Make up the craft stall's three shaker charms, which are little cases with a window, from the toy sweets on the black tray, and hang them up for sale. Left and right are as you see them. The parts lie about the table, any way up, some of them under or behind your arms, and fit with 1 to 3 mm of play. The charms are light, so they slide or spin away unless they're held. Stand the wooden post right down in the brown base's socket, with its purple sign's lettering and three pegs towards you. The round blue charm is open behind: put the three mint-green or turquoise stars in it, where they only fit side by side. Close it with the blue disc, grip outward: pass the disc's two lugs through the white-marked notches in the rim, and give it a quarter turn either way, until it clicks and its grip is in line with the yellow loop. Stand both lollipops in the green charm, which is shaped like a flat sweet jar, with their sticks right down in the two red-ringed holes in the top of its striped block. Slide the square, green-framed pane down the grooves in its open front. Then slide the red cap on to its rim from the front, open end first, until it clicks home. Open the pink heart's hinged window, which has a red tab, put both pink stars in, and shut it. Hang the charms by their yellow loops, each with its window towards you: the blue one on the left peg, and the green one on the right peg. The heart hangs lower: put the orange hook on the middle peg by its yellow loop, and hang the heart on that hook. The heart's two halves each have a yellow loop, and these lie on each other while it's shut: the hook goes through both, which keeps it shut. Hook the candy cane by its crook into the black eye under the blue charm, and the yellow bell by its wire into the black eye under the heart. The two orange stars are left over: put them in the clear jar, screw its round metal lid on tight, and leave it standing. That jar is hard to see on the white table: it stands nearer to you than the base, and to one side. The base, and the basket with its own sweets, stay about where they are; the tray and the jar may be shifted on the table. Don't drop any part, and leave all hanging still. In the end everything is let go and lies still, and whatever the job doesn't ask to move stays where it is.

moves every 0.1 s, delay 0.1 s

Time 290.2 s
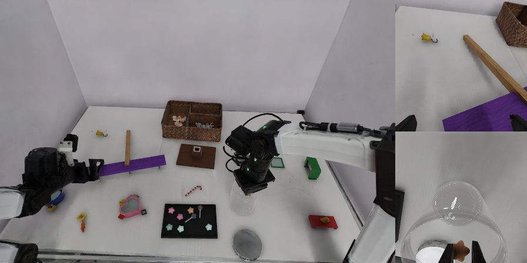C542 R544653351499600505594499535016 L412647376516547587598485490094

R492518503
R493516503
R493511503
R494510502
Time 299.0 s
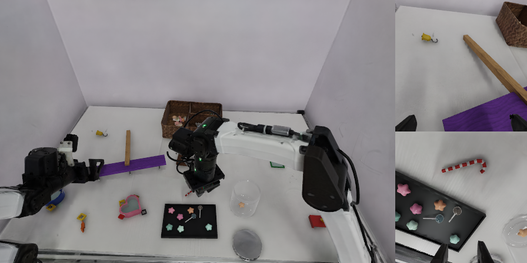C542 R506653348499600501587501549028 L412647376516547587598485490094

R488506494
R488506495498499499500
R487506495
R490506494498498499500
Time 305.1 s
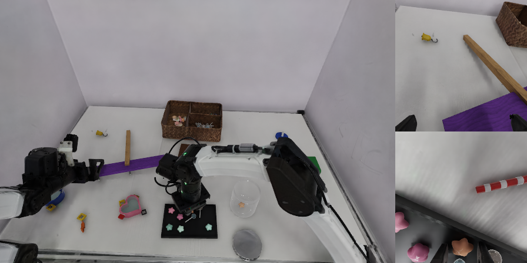C542 R499672344500600499586501551028 L412647376516547587598485490094

R501508499
R501508499
R501508499
R501508499
R501508499
R501508499
R501508499
R501508499
R501508499
R501508499
R501508499
R501508499499499499485
R501508499499499499485
R501507499499499500490
R501505499
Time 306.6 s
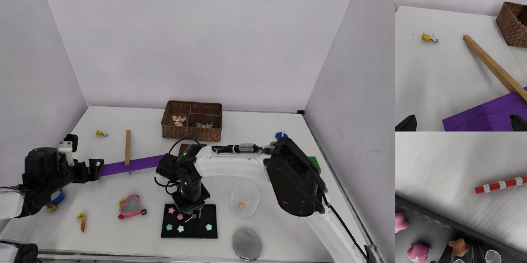C542 R499672344500600500586500551017 L412647376516547587598485490094

R501505499
R502505499
R502490499499499499506
R502475499
R502476499
R500477500
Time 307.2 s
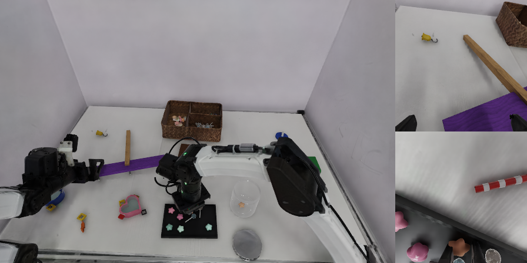C542 R500670344501600498586500551017 L412647376516547587598485490094

R498481501
R498483501
R497483502
R497486502
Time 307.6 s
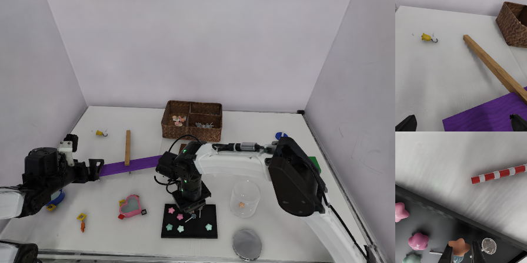C542 R500669343502600498586499551017 L412647376516547587598485490094

R498489502
R498491501
R498492502
R499494502
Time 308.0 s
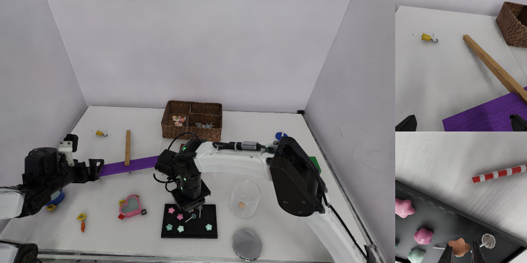C542 R500667344502600498586500551017 L412647376516547587598485490094

R498494502
R498495502
R499496501
R499498501
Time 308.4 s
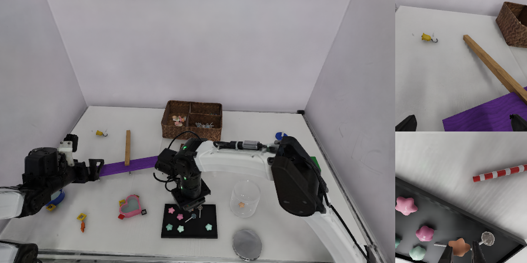C542 R500666344501600498586500552017 L412647376516547587598485490094

hold
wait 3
R512484507501500501500
R524467514501499501500
R538455517502496502500
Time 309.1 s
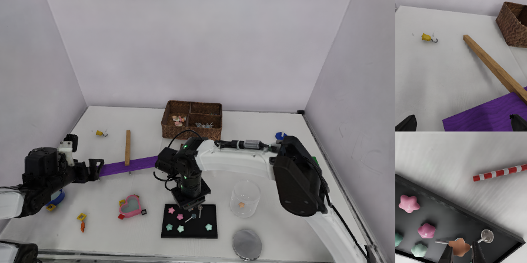C542 R500663344499600499585501553017 L412647376516547587598485490094

R551452519502495501500
R556465513501494498500
R552479507500493497500
R546491503499493495500
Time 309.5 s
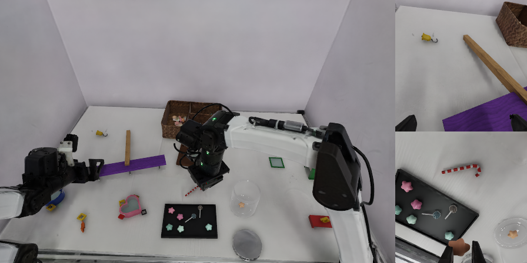C542 R513644352493600504584504555017 L412647376516547587598485490094

R547499501499493495500
R548501501499493496500
R547502501500493497500
R532502502501494498500
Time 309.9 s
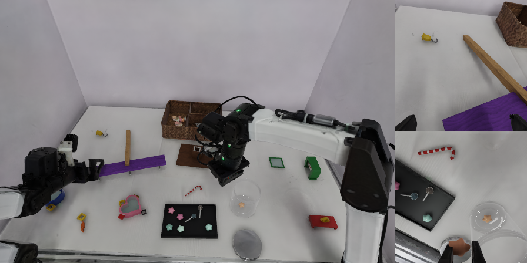C542 R528641352495600503581502559017 L412647376516547587598485490094

R524508502501495499500
R519515500501495499500
R521520499500496498500
R519517501501497498500
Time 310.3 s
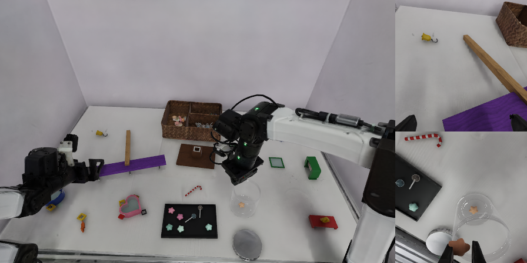C542 R535641351495600504578502562017 L412647376516547587598485490094

R514513503
R511513503
R511513502
R512514502500499499500
